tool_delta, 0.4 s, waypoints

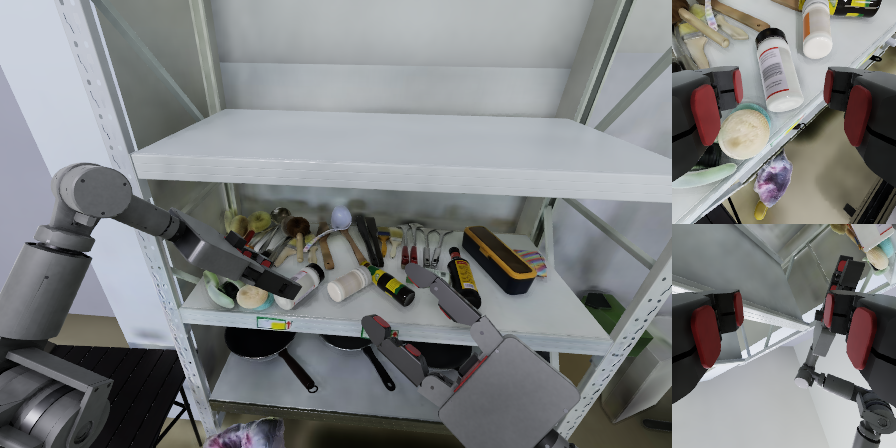R 111 415 448, -67 -27 69, -60 75 -28, 106. L -139 516 627, 51 73 45, 64 3 -77, 106. Base. Camera 623, 1 50 87, 100 -1 0

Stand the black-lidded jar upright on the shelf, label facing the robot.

L484495549501500499500 B500500500
